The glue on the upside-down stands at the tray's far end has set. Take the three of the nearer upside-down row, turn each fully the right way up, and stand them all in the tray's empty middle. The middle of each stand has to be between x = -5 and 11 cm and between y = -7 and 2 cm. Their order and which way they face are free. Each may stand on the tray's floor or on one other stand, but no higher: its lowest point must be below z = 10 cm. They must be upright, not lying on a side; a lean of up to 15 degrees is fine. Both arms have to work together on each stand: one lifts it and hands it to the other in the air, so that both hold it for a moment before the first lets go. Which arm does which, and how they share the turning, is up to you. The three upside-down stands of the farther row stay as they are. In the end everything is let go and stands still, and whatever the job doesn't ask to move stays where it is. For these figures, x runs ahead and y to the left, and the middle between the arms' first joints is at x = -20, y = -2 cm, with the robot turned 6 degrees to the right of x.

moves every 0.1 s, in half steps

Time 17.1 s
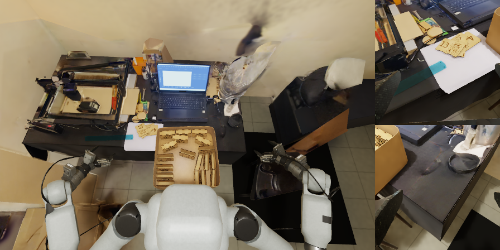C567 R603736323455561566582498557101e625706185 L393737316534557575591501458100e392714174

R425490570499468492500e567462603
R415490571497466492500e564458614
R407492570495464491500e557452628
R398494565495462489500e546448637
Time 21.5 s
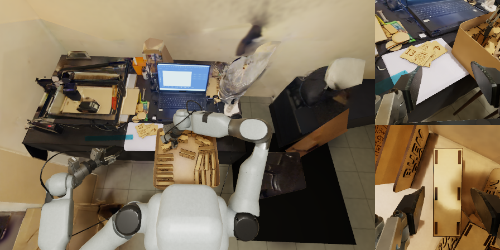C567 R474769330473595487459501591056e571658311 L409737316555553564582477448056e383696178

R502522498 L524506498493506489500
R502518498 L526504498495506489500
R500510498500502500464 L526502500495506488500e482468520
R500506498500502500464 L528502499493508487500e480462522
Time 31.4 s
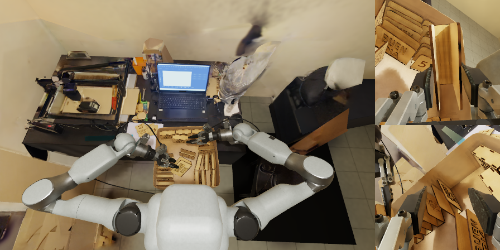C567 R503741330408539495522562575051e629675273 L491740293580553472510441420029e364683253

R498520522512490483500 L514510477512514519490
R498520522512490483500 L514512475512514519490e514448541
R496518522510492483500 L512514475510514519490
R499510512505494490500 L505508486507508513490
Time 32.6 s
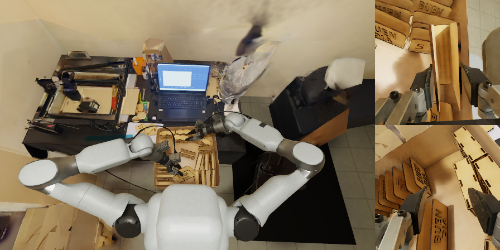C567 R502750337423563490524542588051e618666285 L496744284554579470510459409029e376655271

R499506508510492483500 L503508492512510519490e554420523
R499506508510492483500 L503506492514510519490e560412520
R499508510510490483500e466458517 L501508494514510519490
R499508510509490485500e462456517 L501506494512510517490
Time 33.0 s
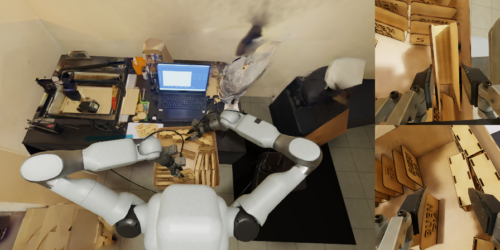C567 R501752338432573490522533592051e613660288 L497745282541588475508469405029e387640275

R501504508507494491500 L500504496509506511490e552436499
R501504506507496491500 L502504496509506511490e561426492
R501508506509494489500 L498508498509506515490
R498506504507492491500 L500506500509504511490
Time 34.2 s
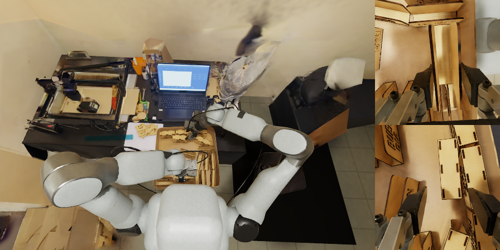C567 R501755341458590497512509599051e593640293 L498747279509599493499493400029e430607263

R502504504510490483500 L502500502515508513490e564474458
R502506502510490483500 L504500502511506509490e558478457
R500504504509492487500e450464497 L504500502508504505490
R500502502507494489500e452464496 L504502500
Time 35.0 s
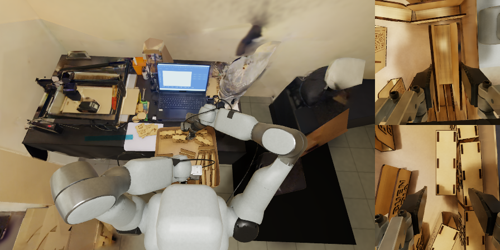C567 R502756342469595501505501600051e583633293 L499747278503600500496500400029e440604257

hold
hold
R500502500500500500488 L500504500
R500504500500500500488 L500508500
R500506500500500500491 L498510498
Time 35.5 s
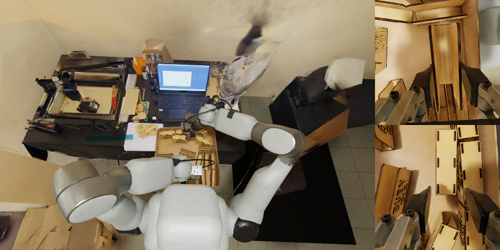C567 R502756342470595500505501600041e582633293 L499748279503600500496500400029e440604257

R500508500 L496510498
R498506500 L496510500
R498506500e488494499 L498510500
R498506500e488494501 L498510500
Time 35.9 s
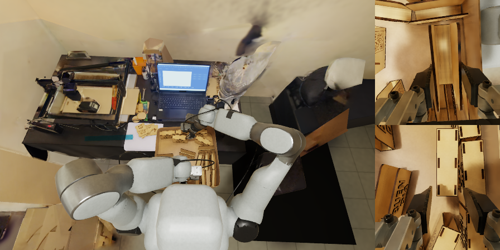C567 R501758342470595500505502600039e581633293 L499750279503600500496500400029e442604259

R500506502 L498510498
R500506502 L498510498
R498506500 L498510500e496508524
R498506500 L498510500e494508526
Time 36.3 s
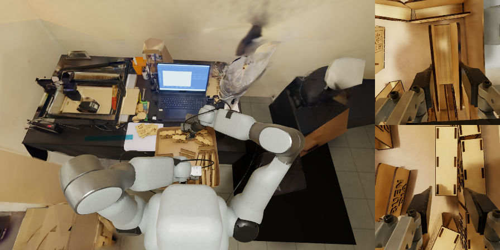C567 R502759342470595500505501600039e581633294 L499752279503600500496500400029e443605261

R498506500 L498510496
R498508500 L498510498
R498508500 L500510498
R498508500 L498510500
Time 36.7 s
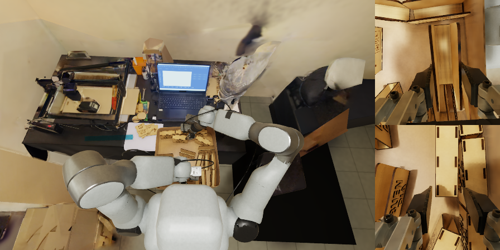C567 R501760342470595500505501600039e581634294 L499754279503600500496500400029e443606264

R498506502 L498510500e494510526
R498506502 L498510500e491512527
R498506502 L500510496
R500508500 L498510498
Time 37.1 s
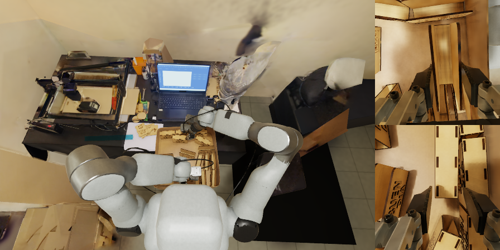C567 R501761342470595500505501600039e580635295 L499756279503600500496500400029e443607268

R500508500 L500510498
R500508500 L498510498
R498508500 L498510500e492512525
R498506500 L498510500e489514529
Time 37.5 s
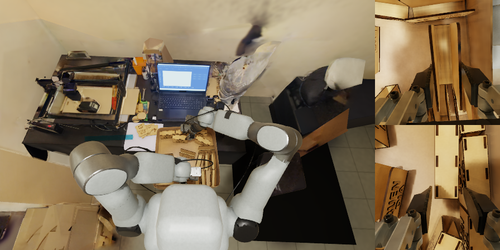C567 R501762342470595500505501600039e580635296 L498758279503600500496500400029e443608271

R498506500 L500510496
R498508500 L500508498
R500508500 L498510498
R500508500 L498510498
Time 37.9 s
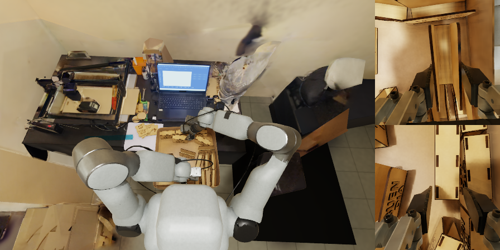C567 R501764342470595500505501600039e580636296 L499760279503600500496500400029e443610274

R500508500 L498510498e494514526
R498506500 L498510500e489516527
R498506500 L500510496
R498506500 L500508498
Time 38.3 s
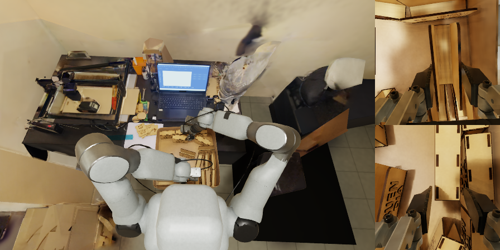C567 R501765342470595500505501600039e580637297 L499761279503600500496500400029e443612278

R500508502 L500510500
R500508502 L498510500e496512522
R500508500 L498510500e492514523
R498506500 L500510498
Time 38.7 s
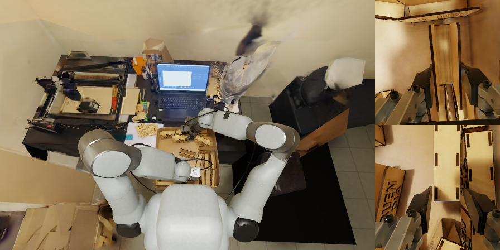C567 R501766342470595500506501600039e580637298 L499763279503600500496500400029e443613281

R498506500e510510505 L500510498
R498508500e510510505 L500510500
R498506500 L498510500e494514520
R500504502 L498510500e492516523
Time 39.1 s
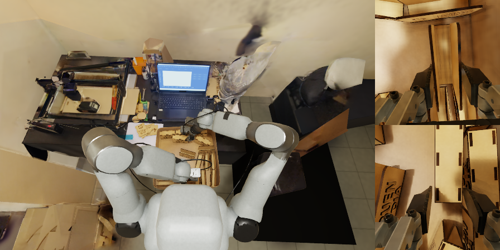C567 R501768342470595500505501600039e580639298 L499765279503600500496500400029e444615284

R500504502 L500508498
R500504502 L498508498
R500506502 L500508500
R500506502 L498510500
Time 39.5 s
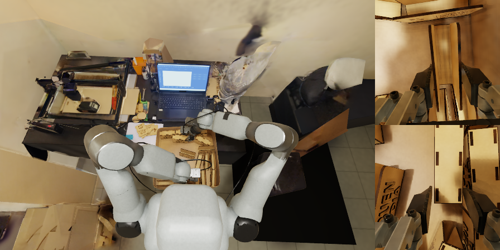C567 R501769342470595500505501600039e580639299 L499767278503600500496500400029e444617286

R500506502 L498510500e494516522
R500506502 L498510502e492520525
R500504502 L500508498
R500504500 L500508500
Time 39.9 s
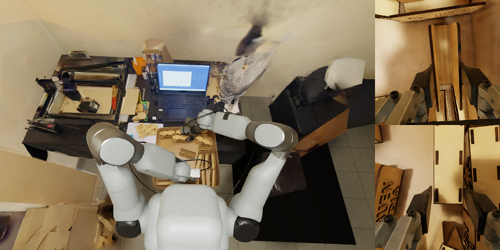C567 R501770342470595500505501600039e580640299 L498769278503600500496500400029e443619290

R500506502 L500508502
R500506500 L500506502
L502504502e493510511
Le491508509
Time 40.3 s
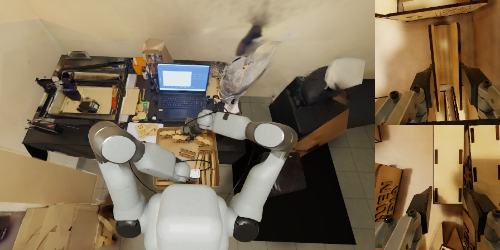C567 R501770342470595500505501600039e580640300 L498770278503600500496500400029e444621291

hold
hold
hold
hold
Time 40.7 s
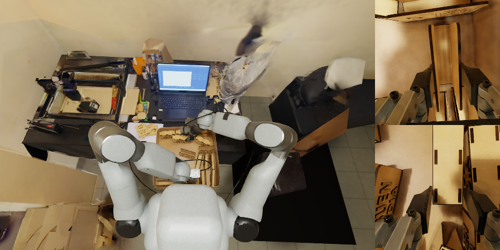C567 R501770342470595501505501600039e580641300 L498770278503600500496500400029e443621291

hold
hold
hold
R500500500500500500481
R500500500500500500481
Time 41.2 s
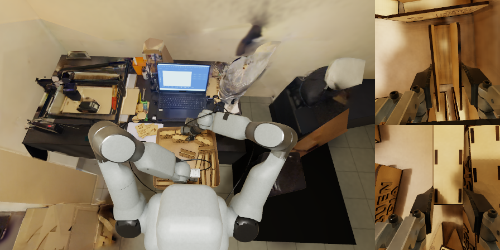C567 R501770342470595500505501600031e580641300 L498770278503600500496500400029e443621292

R500500500500500500486
R500500500500500500492
R500500500500500500492
R500500500500500500492
L500500500500500500514
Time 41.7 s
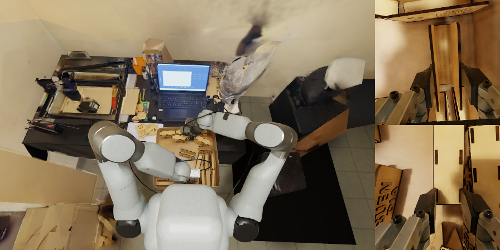C567 R501770342470595501505501600029e580641300 L498770278503600500496500400029e443621292

L500500500500500500512
L500502500500500500509
hold
R500482500 L500486500
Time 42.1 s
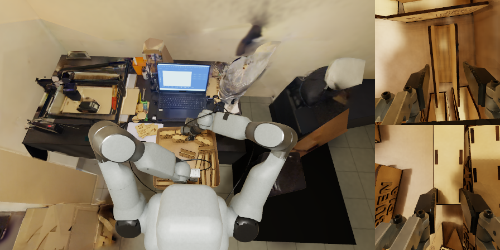C567 R501770342470595500505501600029e581640299 L498770278503600499496499400039e442621291

R500466498 L500470500
R500440498 L500452502
R498424498 L500440504
R498412498 L498436520497496492500
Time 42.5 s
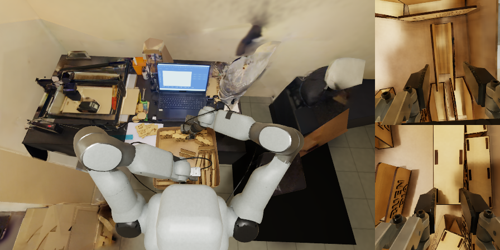C567 R501759341470595500505502600029e582634294 L498760279504600498496498400039e434617284

R498410498 L497438536493492485500e422478435
R498424500 L496450540493486483500e438480434
R498438500 L494460542495486486500
R500466502e490474477 L496480522497492492500
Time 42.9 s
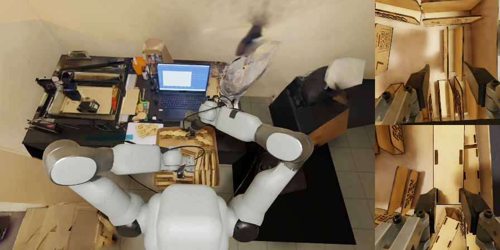C567 R501746340469595500505502600029e583628288 L497751285514599494502494400039e421615275

R500484504e489482487 L499494508e497494486
Le509490489
hold
L498502498
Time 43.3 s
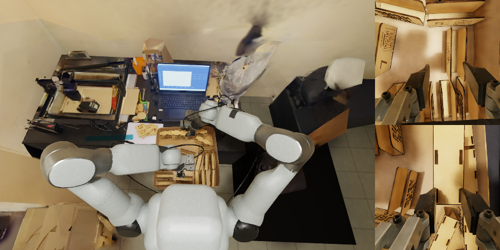C567 R501745341470595500505501600029e582627286 L497750286515599494503494400039e420615273

L498502498
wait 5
R503498492497504506490 L499496506497496492517
R507496485493508511490 L499490512493492485517
R512494479488512519490 L497488516488486479512e458506476
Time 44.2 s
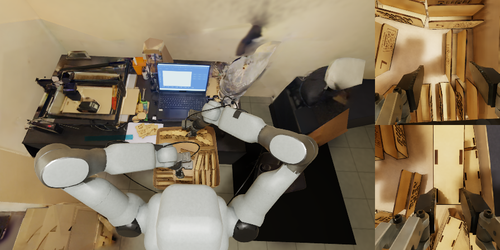C567 R502743339464593499509505599029e586628285 L497749287522597491506490401053e414617272

R512494477484514525490e550514484 L498486520484482474500e460506472
R514496473484514527490e550518482 L493484530486480473500
R516496475484514523490 L495484528486480473500
R514494473484514525490 L498486524484480472500e443532489
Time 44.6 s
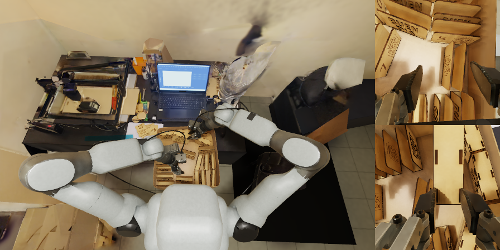C567 R504742334447585493517518597029e597631282 L497746290542590485514477404055e402622268

R512496475484514525490 L498486524485480470500e449534489
R514498473482514524490 L493488528484480472500
R513496473482514526490 L495486528484480472500
R513496473484516527490 L496488526484480472500
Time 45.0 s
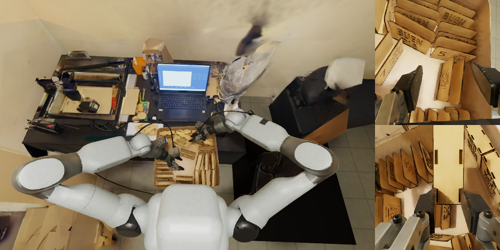C567 R507740330432572490522533592029e608639278 L496743295561577482520463409055e391630266

R513496473484516525490 L496488524484480472500
R511494473482514524490 L496488526484480472500
R513494473482514526490 L494486526485480470500e445564487
R513496473484514527490 L494488526485480470500e447566485
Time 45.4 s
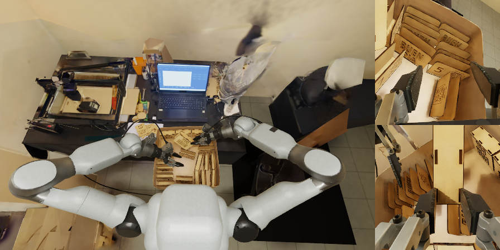C567 R509738325419557491524548585029e619647272 L496740299578561484522449417055e381641263

R513496473484514525490 L496488526484482472500
R511496473482514524490 L496488526484482472500
R511494473482514526490 L494488526484480472500
R513496473482514526490 L492490525484480472500
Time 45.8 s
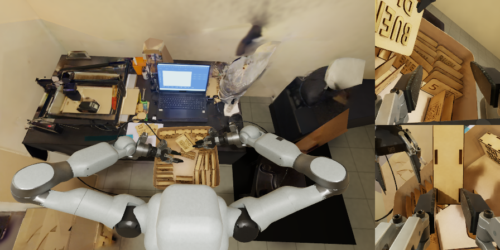C567 R512737320409540493522562576029e627656266 L495736303590542489520436426055e374652261

R513496473484514525490 L494488524484480472500
R512494475484514525490 L494490526484480472500
R511492473482514526490 L494490524484482472500
R513494473482516526490e530552457 L492490523482482472500e479558490
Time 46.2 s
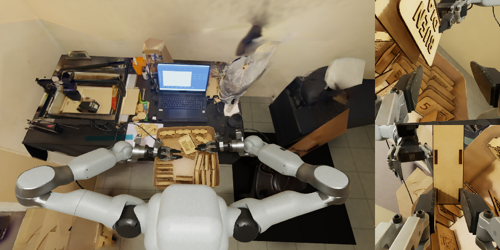C567 R514735316403523500517573566029e633665259 L495733307598522497515425436055e369662259

R513494473482516526490e528552454 L494490524484482472500e481556492
R510494475484514527490 L494490526484482472500
R510494477484512523490 L494490522484484474500
R506498482489508515490 L495498514489488485500
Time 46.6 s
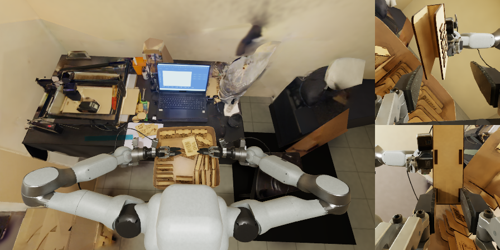C567 R517734311401507508510582556029e637673251 L494730311600504507507417445055e367670260

R504494482491508515490 L497498512491490485500
R504492482488510517490 L499490516490488481500
R504494482488510517490 L499496512490488483500
R493488487491508515490 L507492509491490485500
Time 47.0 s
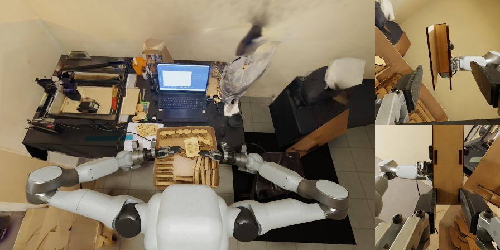C567 R517732309401496514504587550029e639677247 L494728314598492516501413450055e367673262

R483486490491506513490 L514486505491492485500
R479484490493504507490 L518484500495496491500
R479484490 L518486498
R480482494 L516486499
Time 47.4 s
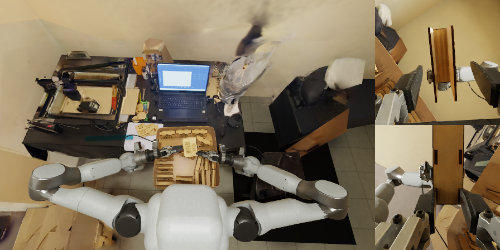C567 R514729308402492517501589546029e639678248 L497726314597488519498412453055e368674264

R482486496 L514486501
R486490497 L510490503500500500486
R490492497 L508492503500500500486
R494494497 L504496502500500500468
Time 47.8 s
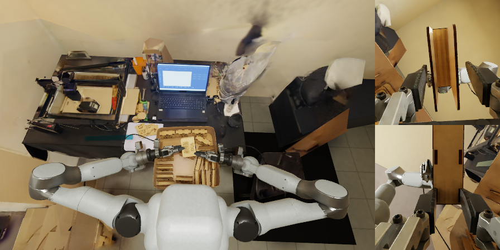C567 R512728307402492517501589546029e639678248 L499724314597488519498412453040e368674265

R496496498 L502498500500500500475
L502498502500500500484
L500498500500500500492
L500498500500500500491
L500498500500500500491
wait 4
